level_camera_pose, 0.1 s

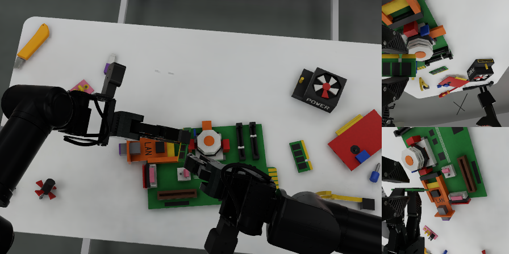R 12 975 237, -38 78 49, -88 -47 6, 21. L -22 1028 305, 88 47 -6, 45 -86 -25, 37. Camera 1158, 0 95 31, 100 0 0
R503744309462578549412453506021 L495757326588547494545414475037

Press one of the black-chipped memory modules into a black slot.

L495756326588547494544414475026
